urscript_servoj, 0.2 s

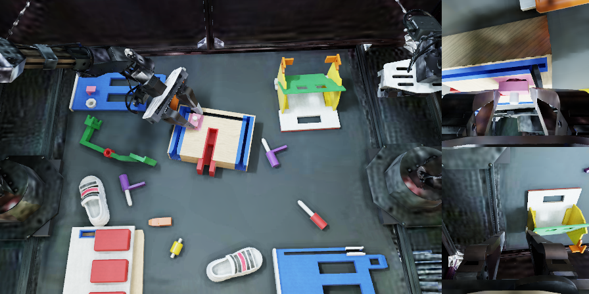R joints -65 -48 50 0 68 25, 161 -388 186, 30 12 -94, -2 99 12, 31. L joints 43 21 23 -66 48 -64, 177 46 60, -34 -65 -68, 89 -46 -1, 34. Camera -231 -17 837, 39 0 -92, -3 -100 -1
servoj([-1.1377, -0.8452, 0.8785, -0.0052, 1.1914, 0.4426]) # right
rq_move(125) # right
servoj([0.7530, 0.3730, 0.4044, -1.1478, 0.8408, -1.1197]) # left
rq_move(113) # left

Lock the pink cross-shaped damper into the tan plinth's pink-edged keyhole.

rq_move(123) # right
servoj([0.7718, 0.4828, 0.1992, -0.9544, 1.0763, -1.0606]) # left
rq_move(255) # left
